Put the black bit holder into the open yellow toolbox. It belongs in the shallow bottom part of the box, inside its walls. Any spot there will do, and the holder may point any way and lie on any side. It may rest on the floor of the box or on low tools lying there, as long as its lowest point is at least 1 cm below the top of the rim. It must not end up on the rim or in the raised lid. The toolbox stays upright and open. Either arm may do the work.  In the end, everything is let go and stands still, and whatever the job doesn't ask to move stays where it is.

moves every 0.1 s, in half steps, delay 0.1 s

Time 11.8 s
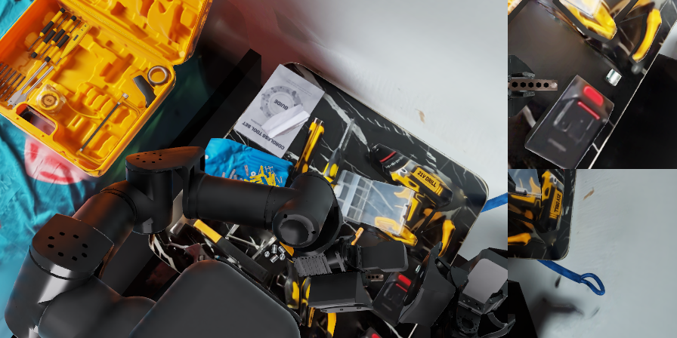C571 R595800316538557573588501453105e547796211 L554838312547588501502500400012e457780335

L500500500500500500489
L500500500500500500489
L500484500
L498466501
L492430509e499474528
L484404516e495462540
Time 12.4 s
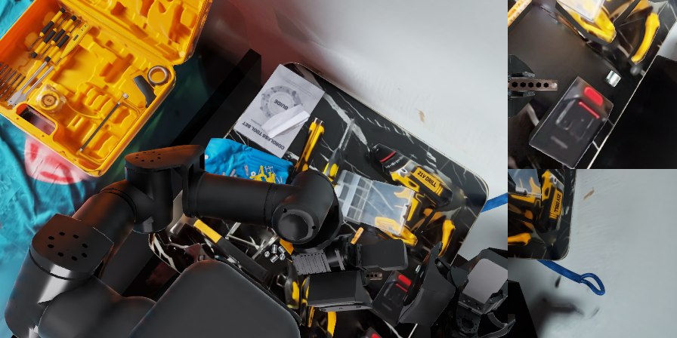C571 R595800316538557573588501453105e547796211 L553834312546589501502500400012e457779336

L491436518
L500478506
hold
hold
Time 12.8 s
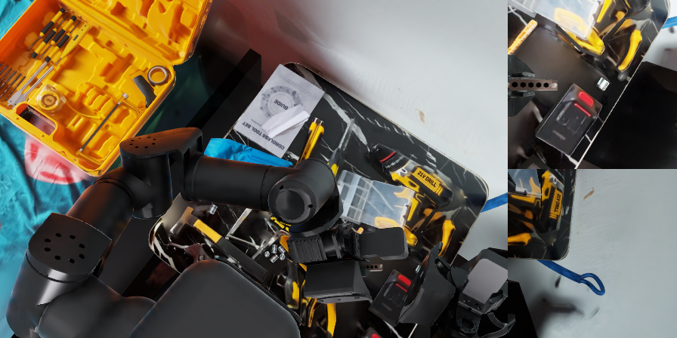C571 R595800316538557573588501453105e547796211 L552824314547588501502500400012e456775340

L481490513500496500490
L463482527500492500490
L450480540499492498490
L446482541499492498490e438484529
L445484542500492500490e438480529
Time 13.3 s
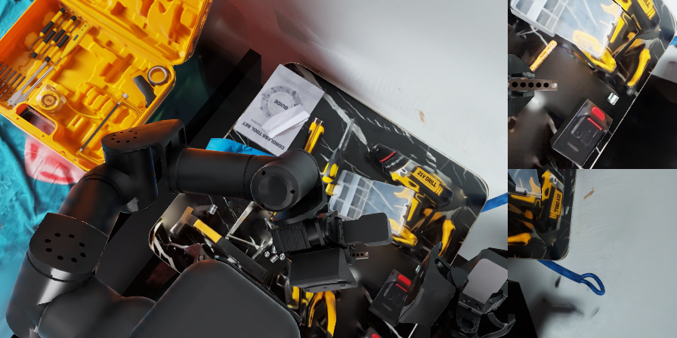C571 R595800316538557573588501453105e547796211 L545821319547588503506501400012e450774343

L468488524
L469490525499496498490
L455488534
L443488545500494500490
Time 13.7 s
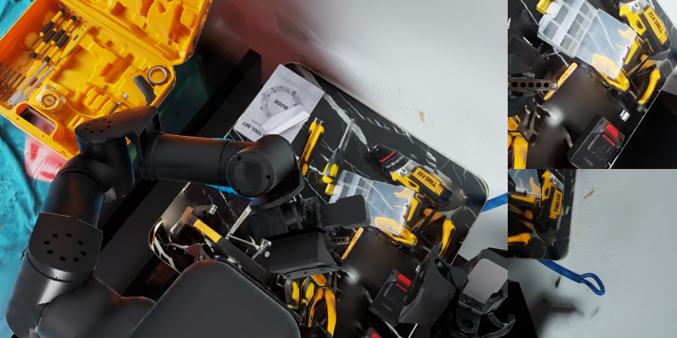C571 R595800316538557573588501453105e547796211 L534819327546588505511500401012e439771347

L466492524
L466494524499496498490
L452494533499496498490
L444492547502494499490e434470512
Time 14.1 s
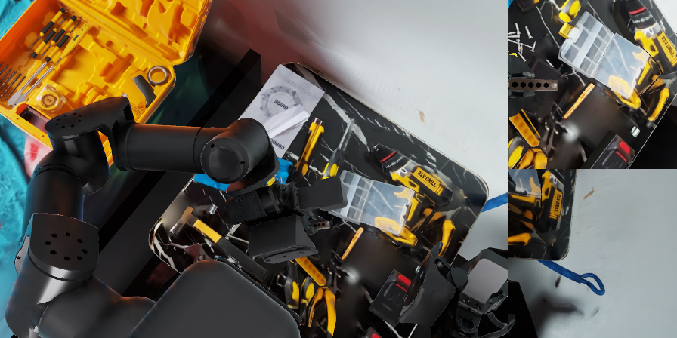C571 R595800316538557573588501453105e547796211 L527818332546588506513500401012e429769349

L467494526e461476509
L467494528500496500490
L454494533
L442492547502494499490
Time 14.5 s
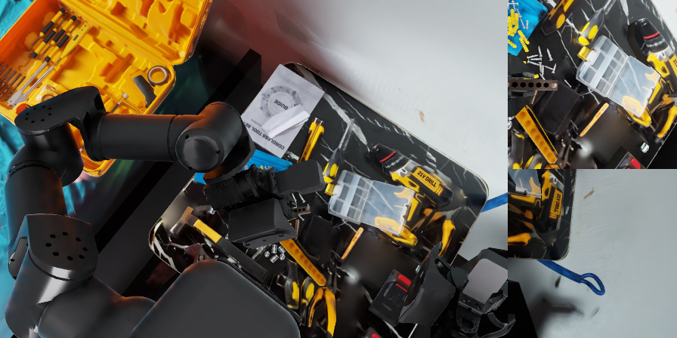C571 R595800316538557573588501453105e547796211 L518817339546588507516500401012e419764350

L465494527
L467496526500496500490
L455496534
L443496549502494499490
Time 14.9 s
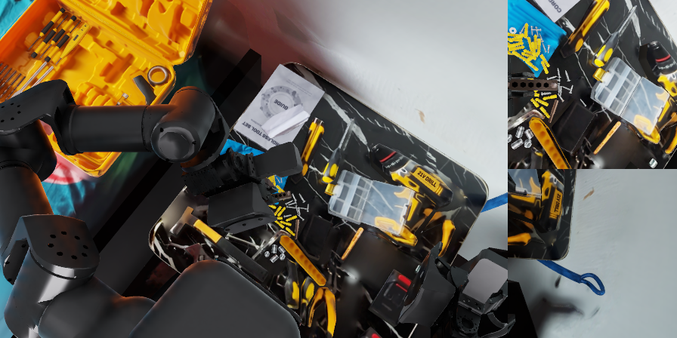C571 R595800316538557573588501453105e547796211 L509816346546588508519500402012e409760350

L467496526
L466496524500496500490
L454496533
L441496550502494499490
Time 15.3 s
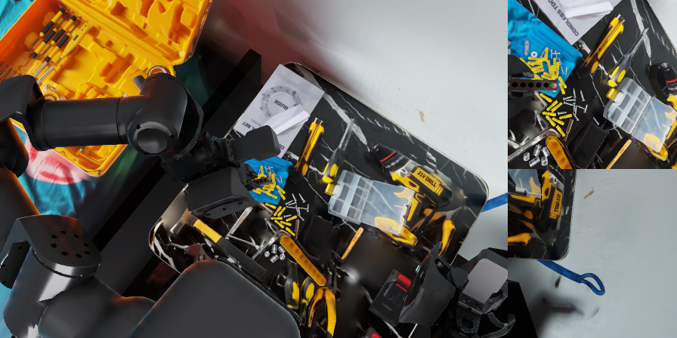C571 R595800316538557573588501453105e547796211 L498815354546588510522500402012e398753348

L465498529
L465498527
L454498533499496498490
L440498548501492502490
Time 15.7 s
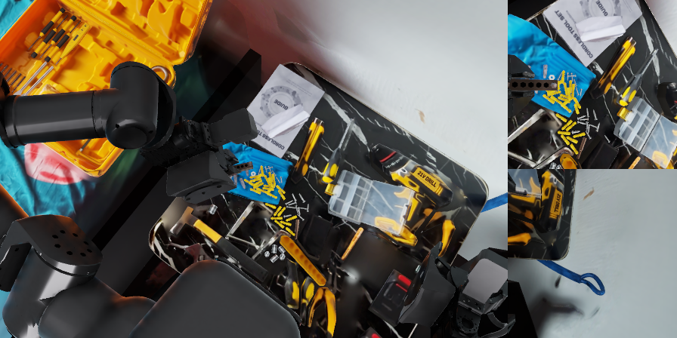C571 R595800316538557573588501453105e547796211 L489815362546588511524500403012e390745345

L464500525
L466498531
L453500537499496498490
L438500548502492499490
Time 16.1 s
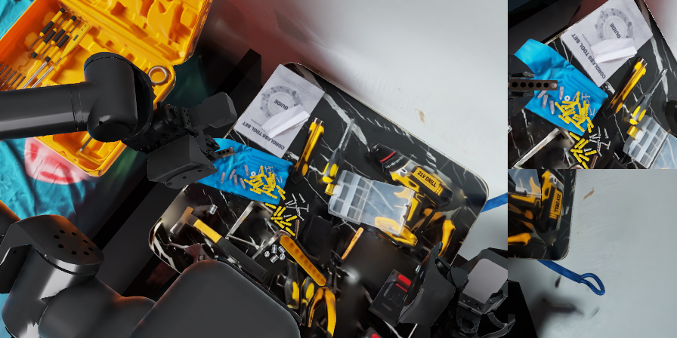C571 R595800316538557573588501453105e547796211 L480814368545588512527500404012e384738343

L460504526
L462504526
L452504533498496501490
L438504548501492502490
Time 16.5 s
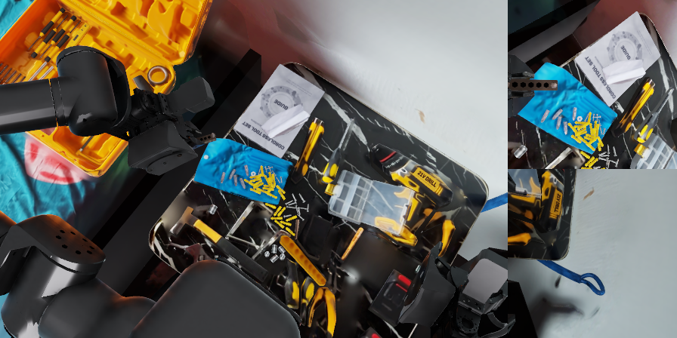C571 R595800316538557573588501453105e547796211 L471814375545588514529500404012e379730339

L461504528
L461504528
L453504535500496500490
L436506549501492502490
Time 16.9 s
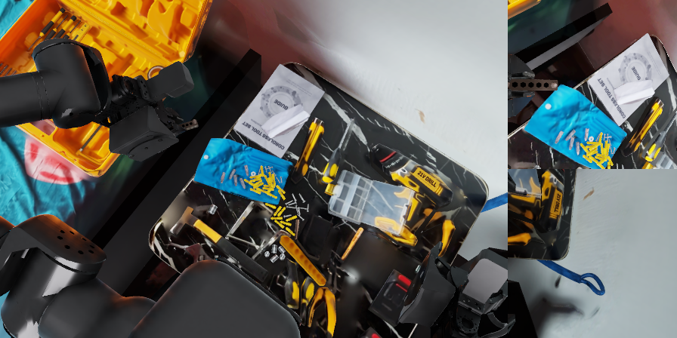C571 R595800316538557573588501453105e547796211 L462814382545588515532500405012e377724337

L459506529
L459506529500494500490
L453504535
L436506547501492502490
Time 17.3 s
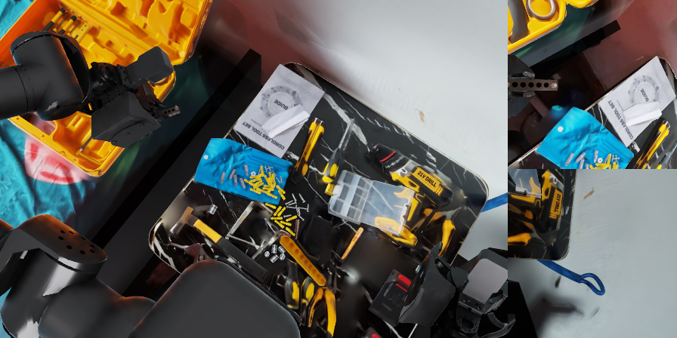C571 R595800316538557573588501453105e547796211 L453815389545588516535500406012e375720335

L459506529501494502490
L459508529501494502490e503486501
L451508536500494500490e503488501
L438508547500492500490
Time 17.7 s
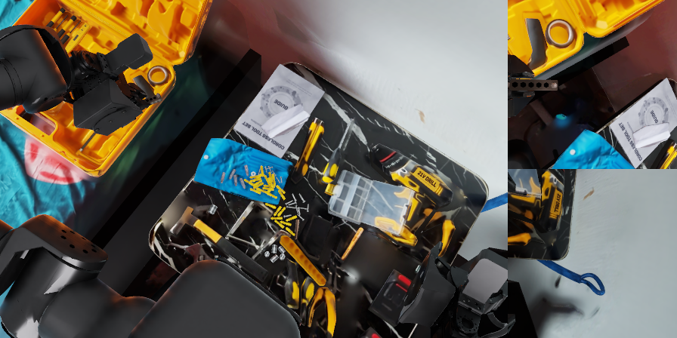C571 R595800316538557573588501453105e547796211 L444816396544588518539500408012e375718334

L460506531
L457510529501494502490
L452512538500492500490
L439516544498490501490
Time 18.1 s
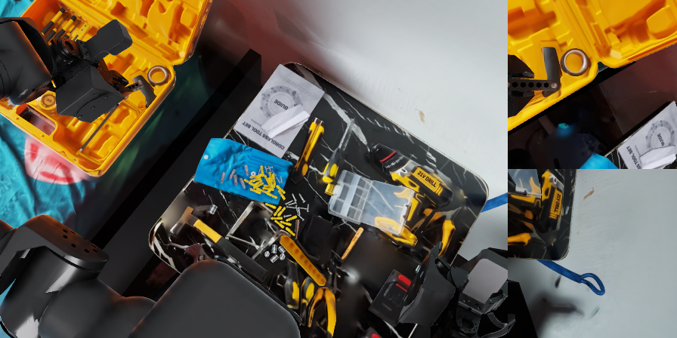C571 R595800316538557573588501453105e547796211 L434817403543588520543500410012e375717334

L461510528
L463514527
L457522534
L442528541501496502490
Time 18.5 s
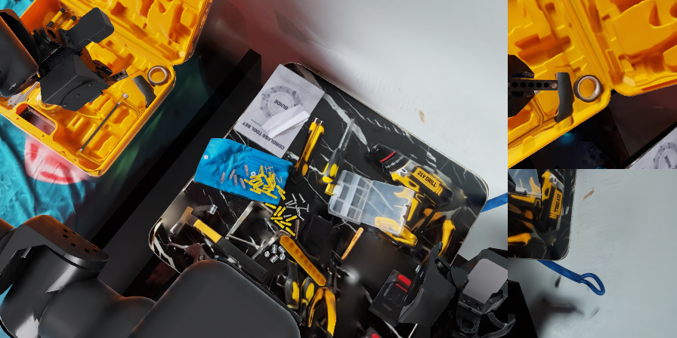C571 R595800316538557573588501453105e547796211 L426820410542588521545499411012e375720335

L461520528
L476526517
L484534514
L482538510
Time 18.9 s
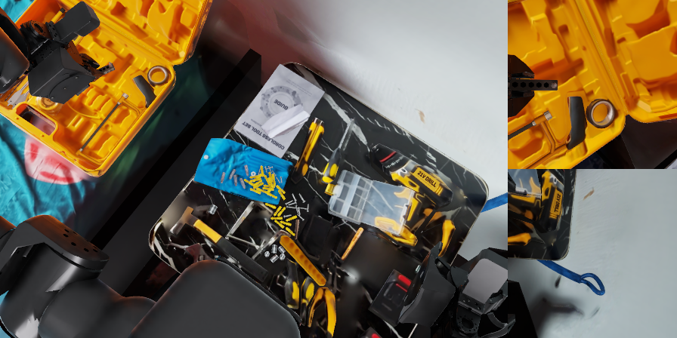C571 R595800316538557573588501453105e547796211 L419825416541588522547500412012e376725336

L484530510
L488524508
L489520506
L493518504
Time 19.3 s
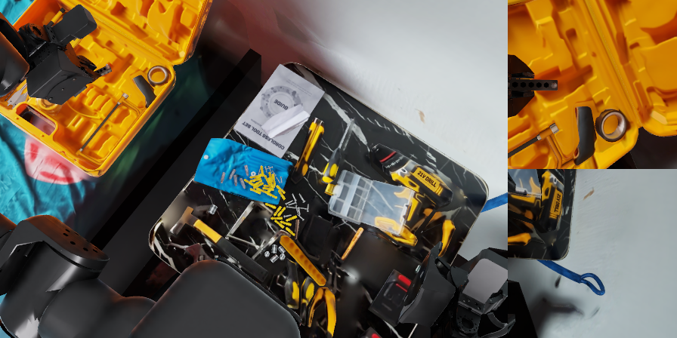C571 R595800316538557573588501453105e547796211 L416830418541588522547500412012e378730338

L494514502
L498514501
L498514501
L499518498
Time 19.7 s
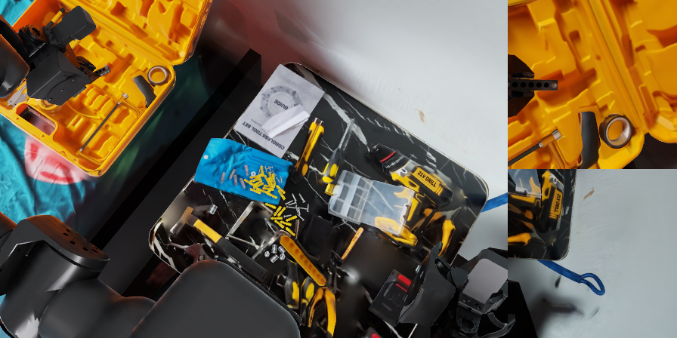C571 R595800316538557573588501453105e547796211 L415833418541588522547500412012e378732338

L499512498
L499506498
hold
hold
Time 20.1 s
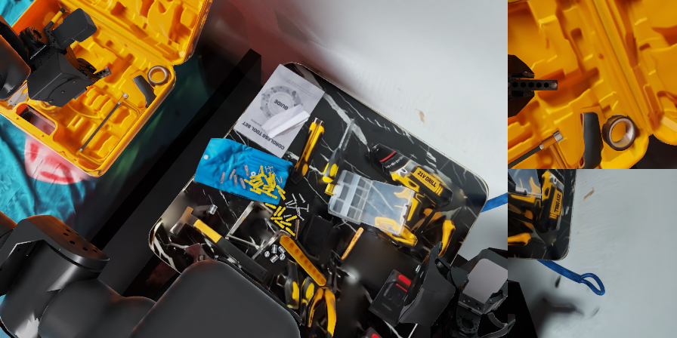C571 R595800316538557573588501453105e547796211 L415834418541588522547500412012e379734338

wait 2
L500502500500502500516
L500502500500502500516
L500500500500500500514
L500500500500500500505
hold
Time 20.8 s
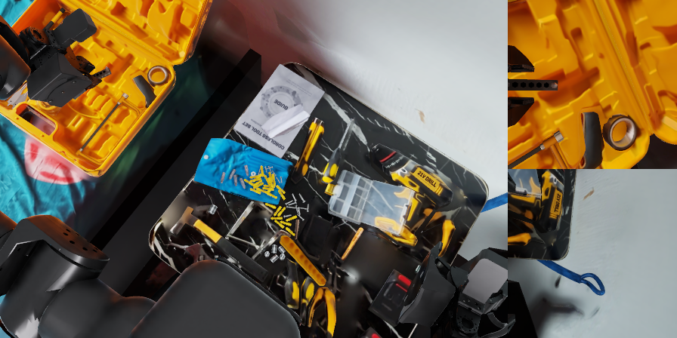C571 R595800316538557573588501453105e547796211 L415835418541588522546500411026e379734338

hold
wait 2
L500472500
L500444500
L501408502
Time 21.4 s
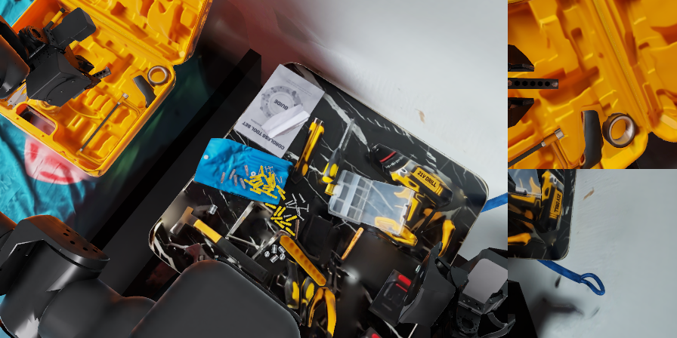C571 R595800316538557573588501453105e547796211 L414831418541589521547500411027e378731338

L506390500
L505428502
L507478502
L505502496
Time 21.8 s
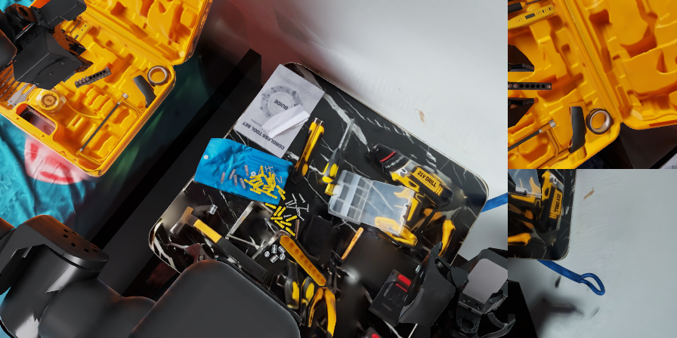C571 R595800316538557573588501453105e547796211 L414815419541588522546501411027e376721335

hold
hold
hold
hold
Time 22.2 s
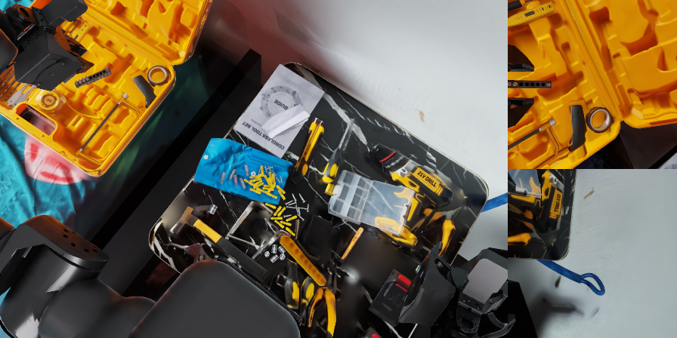C571 R595800316538557573588501453105e547796211 L415816418541588522546500411027e376721335

hold
hold
hold
hold
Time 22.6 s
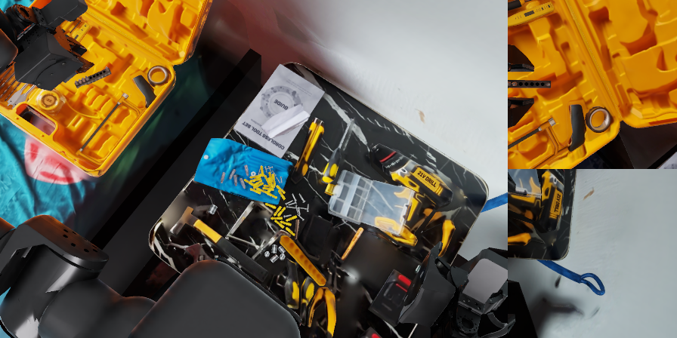C571 R595800316538557573588501453105e547796211 L415816418541588522546500411027e376721335

hold
hold
hold
hold
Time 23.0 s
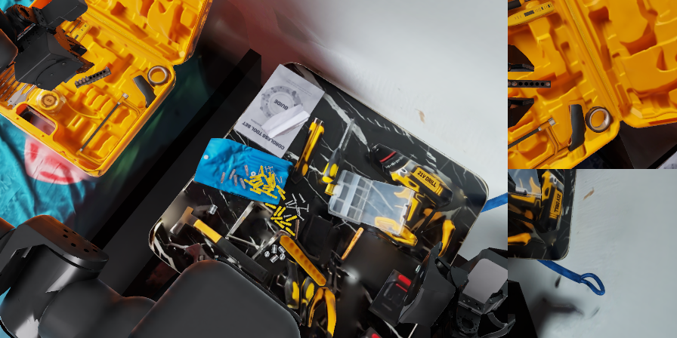C571 R595800316538557573588501453105e547796211 L415816418541588522546500411027e376721335

done
